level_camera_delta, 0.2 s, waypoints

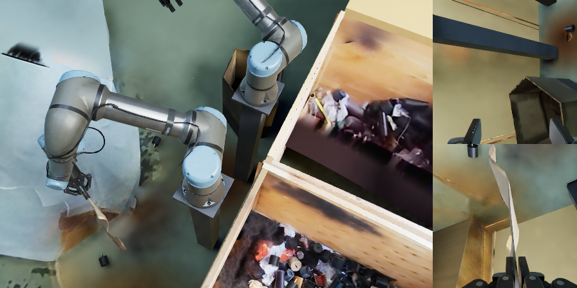R -566 1571 496, 35 78 -51, 83 0 56, 7. L -184 1305 1329, 57 59 -56, -54 79 28, 72. Camera 2197, 0 90 43, 100 0 0

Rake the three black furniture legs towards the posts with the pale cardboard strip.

R424575427492515509493 L500500500500500500501
